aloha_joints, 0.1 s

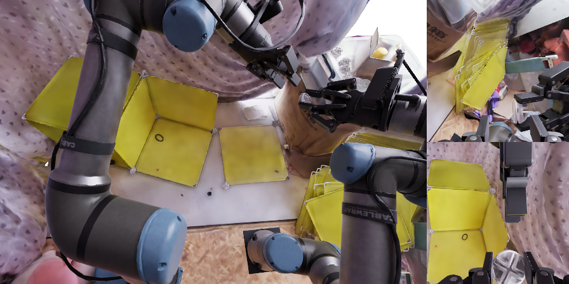R joints -104 -60 -106 -66 137 -59, 361 -296 672, 61 61 -51, 78 -57 25, 35. L joints -110 -108 -46 -126 37 28, 402 -248 691, -35 -74 -57, -51 -36 78, 46. Camera 64 -7 1098, 41 -8 -91, -9 -99 5
[-1.919, -1.879, -0.797, -2.196, 0.639, 0.495, 0.52, -1.819, -1.042, -1.847, -1.150, 2.393, -1.034, 0.40]

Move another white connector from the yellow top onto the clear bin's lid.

[-1.831, -1.921, -0.844, -2.042, 0.817, 0.490, 0.53, -1.819, -1.042, -1.847, -1.150, 2.393, -1.034, 0.00]
